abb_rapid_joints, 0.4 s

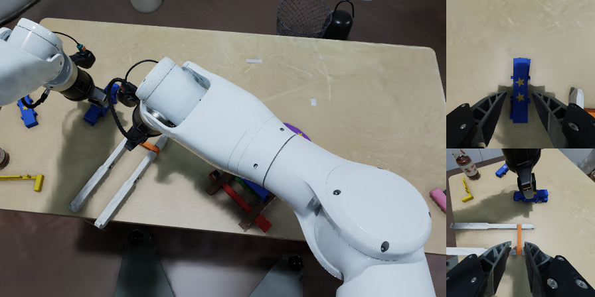R joints -15 -84 0 -66 65 52 13, 479 168 110, 16 47 -87, 93 -36 -2, 21. L joints -5 -60 58 -49 -117 37 -16, 575 331 42, 25 -7 -97, -28 -96 0, 44. Camera 181 -62 745, 41 7 -91, 17 -99 0
T_ROB_R: MoveAbsJ [-15.0,-84.3,0.1,-65.9,65.3,51.6,13.1], vmax, fine, tool0;
T_ROB_R: g_MoveTo 21.4;
T_ROB_L: MoveAbsJ [-5.5,-59.5,58.2,-49.1,-117.1,37.5,-16.4], vmax, fine, tool0;
T_ROB_L: g_MoveTo 43.7;

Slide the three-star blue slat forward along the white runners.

T_ROB_R: g_MoveTo 21.8;
T_ROB_L: MoveAbsJ [-2.9,-60.9,58.0,-45.8,-116.8,37.0,-17.6], vmax, fine, tool0;
T_ROB_L: g_MoveTo 45.1;
